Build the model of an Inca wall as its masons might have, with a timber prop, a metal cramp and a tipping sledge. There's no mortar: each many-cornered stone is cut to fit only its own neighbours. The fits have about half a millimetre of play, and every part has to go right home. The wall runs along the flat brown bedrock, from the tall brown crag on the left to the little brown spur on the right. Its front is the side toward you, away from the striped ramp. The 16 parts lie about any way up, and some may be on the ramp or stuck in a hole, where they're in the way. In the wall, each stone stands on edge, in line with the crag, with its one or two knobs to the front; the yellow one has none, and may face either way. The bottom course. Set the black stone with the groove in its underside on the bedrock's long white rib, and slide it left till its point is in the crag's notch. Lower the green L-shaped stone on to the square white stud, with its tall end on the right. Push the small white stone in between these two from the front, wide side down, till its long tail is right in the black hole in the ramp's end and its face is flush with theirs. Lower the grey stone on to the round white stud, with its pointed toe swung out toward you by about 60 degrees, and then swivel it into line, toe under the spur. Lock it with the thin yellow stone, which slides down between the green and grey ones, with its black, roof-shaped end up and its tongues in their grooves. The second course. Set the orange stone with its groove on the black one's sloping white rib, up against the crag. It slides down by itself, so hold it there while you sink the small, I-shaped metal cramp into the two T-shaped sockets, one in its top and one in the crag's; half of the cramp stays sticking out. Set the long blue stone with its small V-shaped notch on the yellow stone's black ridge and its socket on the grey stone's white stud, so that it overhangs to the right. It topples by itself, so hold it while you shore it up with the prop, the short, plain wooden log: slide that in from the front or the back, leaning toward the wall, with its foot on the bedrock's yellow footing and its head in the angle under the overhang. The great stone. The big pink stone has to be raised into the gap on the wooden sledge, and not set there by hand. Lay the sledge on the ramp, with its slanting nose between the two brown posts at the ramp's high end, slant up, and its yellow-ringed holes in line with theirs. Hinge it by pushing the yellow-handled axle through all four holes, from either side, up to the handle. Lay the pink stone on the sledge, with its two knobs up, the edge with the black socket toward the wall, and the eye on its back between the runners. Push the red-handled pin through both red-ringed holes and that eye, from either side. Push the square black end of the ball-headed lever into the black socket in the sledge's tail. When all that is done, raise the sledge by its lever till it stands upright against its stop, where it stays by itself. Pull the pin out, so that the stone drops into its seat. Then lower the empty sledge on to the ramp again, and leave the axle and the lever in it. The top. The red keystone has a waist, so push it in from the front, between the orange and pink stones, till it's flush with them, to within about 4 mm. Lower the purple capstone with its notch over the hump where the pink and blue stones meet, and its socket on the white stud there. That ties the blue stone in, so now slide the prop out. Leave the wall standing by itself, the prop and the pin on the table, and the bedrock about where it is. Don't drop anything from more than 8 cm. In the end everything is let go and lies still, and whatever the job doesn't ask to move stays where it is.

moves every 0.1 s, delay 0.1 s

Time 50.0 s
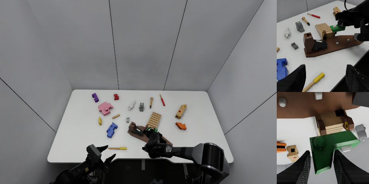C550 R531714346518569570412480542029 L469690310564545563570500429052

R501531498
R502524498
R502521498
R502520498
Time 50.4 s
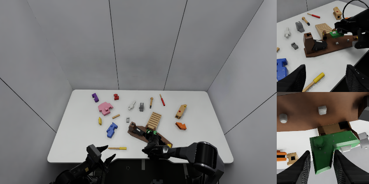C550 R531721346517569570411480542029 L469690310564545563570500429052

R502519498
R502518498
R503518497
R503515497
